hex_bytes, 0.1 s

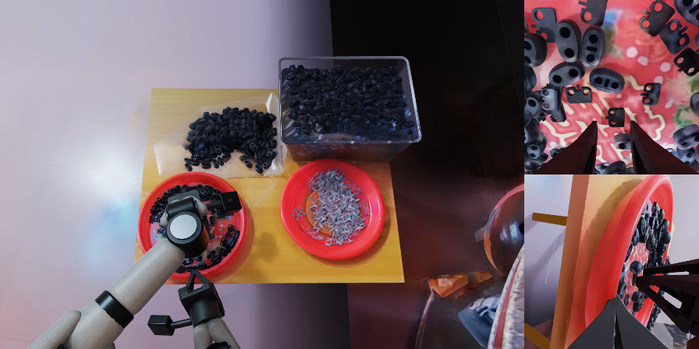R -151 952 133, -31 51 80, -20 -86 47, 0. L -157 955 240, -1 100 -1, 32 -1 -95, 26. Camera 980, -1 93 36, 100 1 0

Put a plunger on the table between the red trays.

800800800800800800FFF8007FC81C800800800B4B
